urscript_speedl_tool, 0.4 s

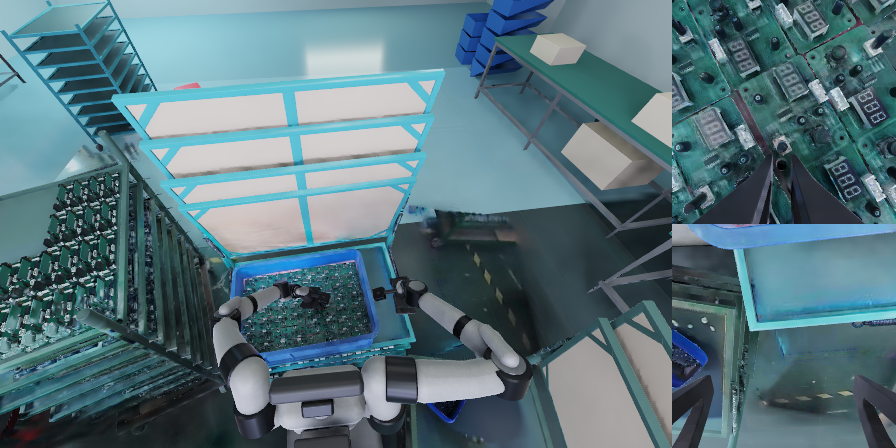R 227 1006 408, 2 100 3, -7 -3 100, 89. L -86 1200 460, 52 83 -20, -36 0 -93, 11. Camera 1218, -1 79 62, 100 2 0

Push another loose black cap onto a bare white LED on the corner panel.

speedl(in_tool([0.000, 0.000, 0.000, 0.00, 0.00, 0.00]), a=5) # right
rq_move(2) # right
speedl(in_tool([0.002, 0.000, 0.001, 0.00, 0.00, 0.00]), a=5) # left
rq_move(254) # left
